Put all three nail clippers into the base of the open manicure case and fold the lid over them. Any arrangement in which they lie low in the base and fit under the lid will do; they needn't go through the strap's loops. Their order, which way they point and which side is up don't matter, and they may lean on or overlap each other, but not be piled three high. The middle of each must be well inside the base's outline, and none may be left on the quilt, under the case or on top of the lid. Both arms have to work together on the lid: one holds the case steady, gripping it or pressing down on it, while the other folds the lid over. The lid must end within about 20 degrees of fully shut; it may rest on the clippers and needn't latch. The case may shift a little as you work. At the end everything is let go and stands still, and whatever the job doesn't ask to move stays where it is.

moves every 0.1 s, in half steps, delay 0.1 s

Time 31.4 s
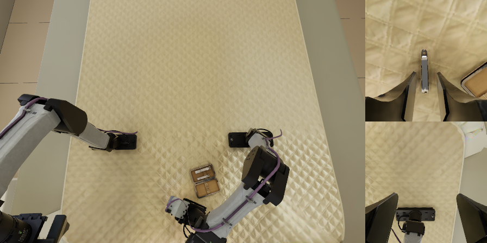C575 R414635211501588452400499496087 L507711213458588522544499590030

L500514496500496498470
L500514498500496498472
L502514498500496496486
L504514498500496496490
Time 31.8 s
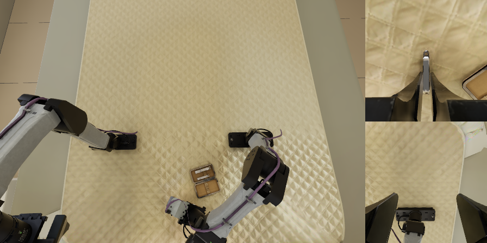C575 R414635211501588452400499496087 L507711213457588521543499590010

L504514498500498496490
L504514498500498496490
L504484502
L506454504
L511426520500484498490
L517396535500470498490
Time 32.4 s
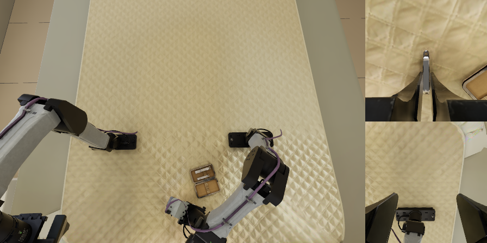C575 R414635211501588452400499496087 L507711213457588521542499591010

L526386557498458498490
L530380567494452500490
L528402575494450502490
L524426571492446504490
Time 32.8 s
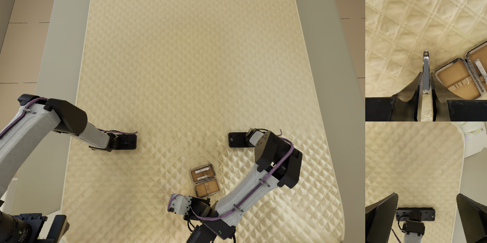C575 R414635211501588452400499496087 L512702223456588516525495597010

L522446565490444504490
L520454559488442504490
L516462555486442506490
L515470546484444508490
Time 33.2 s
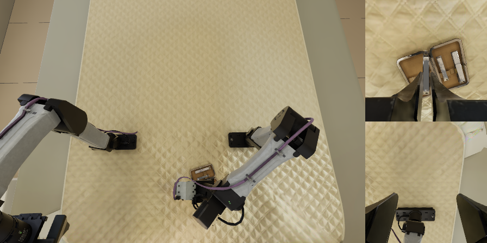C575 R414635211501588452400499496087 L518700239457590505497493600010

L507470526484456510490
L502480512484462510490
L496484500484468512490
L496490502484474510490
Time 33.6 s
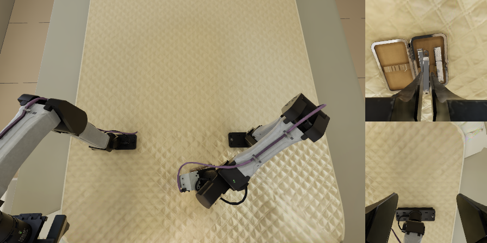C575 R414635211501588452400499496087 L522703247459591497479494598010

L494484498484478512490
L488476492482482511490
L484474486482486513490
L483476481484492514490
